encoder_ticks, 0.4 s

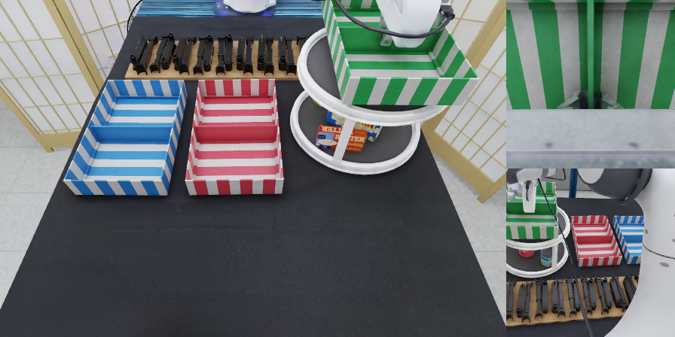R joints 14 24 14 -101 -7 124 -17, 583 287 245, -1 0 -100, -100 -3 1, 5. Camera 1133 71 566, -59 -3 -81, -5 100 0
2209,2321,2203,895,1974,3456,1851,5

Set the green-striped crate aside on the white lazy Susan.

2210,2324,2203,892,1973,3464,1851,0
